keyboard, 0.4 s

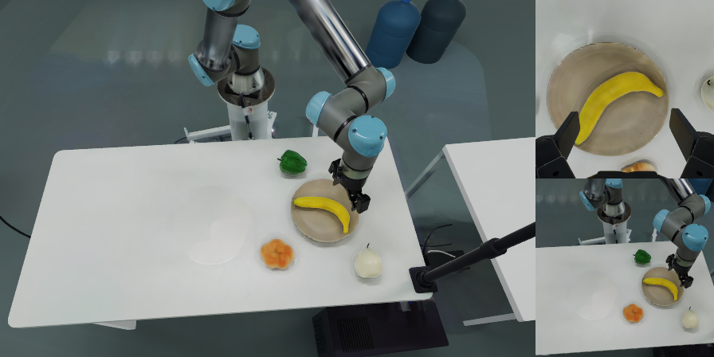R 236 836 398, 6 100 -2, 44 -5 -90, 88. Camera 970, 2 88 48, 100 -2 0

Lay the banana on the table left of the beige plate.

> a15 f35 w13 i1 e21 j1
